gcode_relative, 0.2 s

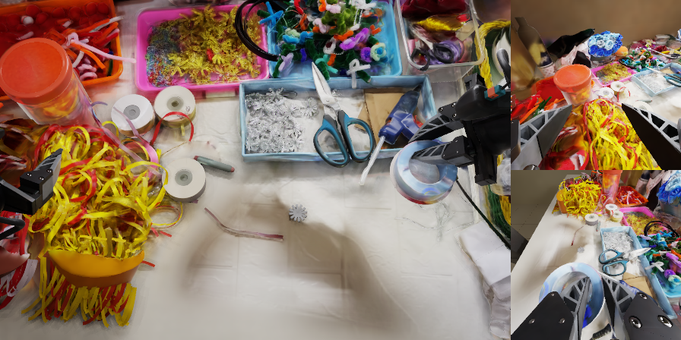R 404 -234 143, 0 67 -74, 100 0 0, 17. L 361 290 184, 79 -24 -56, -30 -95 -2, 80. Camera 93 -20 812, 37 2 -93, 5 -100 0

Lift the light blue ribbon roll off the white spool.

T1 G91 G1 X0.0 Y0.0 Z0.0 A0.0 B0.0 C0.0 S0.0
T2 G91 G1 X1.0 Y1.0 Z0.3 A1.3 B0.0 C-2.2 S79.6
